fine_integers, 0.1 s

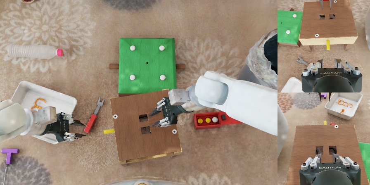R 384 -23 191, -11 53 -84, 98 19 0, 34. L 336 214 202, 11 -52 -85, -98 -20 0, 35. Camera 106 14 1238, 34 1 -94, 4 -100 0
38361,-2276,19129,-16858,-20477,-4979,3369,33624,21387,20241,21136,-17188,6031,3503

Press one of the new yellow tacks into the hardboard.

39711,-7868,19569,-17516,-20884,-4451,3472,33619,21390,20235,21154,-17188,6021,3632
